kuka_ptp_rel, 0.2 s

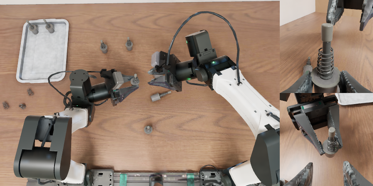R joints 22 97 70 -31 -53 -48, 316 15 190, 2 85 -52, 100 -5 -6, 36. L joints -4 96 28 48 66 16, 318 79 140, 33 -93 -15, -94 -34 4, 26. Camera 28 39 888, 32 2 -95, 0 -100 -2

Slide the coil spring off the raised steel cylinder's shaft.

R: PTP_REL {A1 0.00, A2 0.00, A3 0.00, A4 0.15, A5 0.00, A6 0.01}
R: GRIP(35.8)
L: PTP_REL {A1 0.30, A2 0.22, A3 -0.44, A4 1.42, A5 -0.02, A6 -0.63}
L: GRIP(0.0)
